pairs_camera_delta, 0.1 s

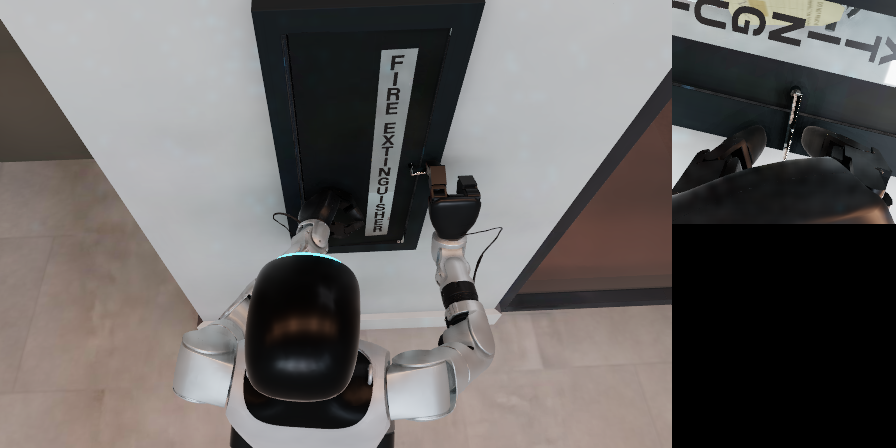R 179 -98 926, -16 -82 56, -23 -52 -82, 28, tips -12 68 133, -12 105 128, -48 46 58. L 44 -4 1002, 74 29 60, 2 -91 42, 0, tips -1 78 122, 0 84 127, 45 45 60. Camera 1743, 0 -51 -86

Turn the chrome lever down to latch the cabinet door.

R: position x=+0 y=-2 z=+3 rotation rx=-0.3 ry=+0.1 rz=-0.1 grip=-28 thumb thumb_x=+2 thumb_y=+14 thumb_z=-4 index index_x=+3 index_y=-11 index_z=-3 | L: position x=-1 y=-1 z=+2 rotation rx=-0.3 ry=-0.1 rz=-0.3 thumb thumb_x=+0 thumb_y=+1 thumb_z=+0 index index_x=+0 index_y=+0 index_z=+0
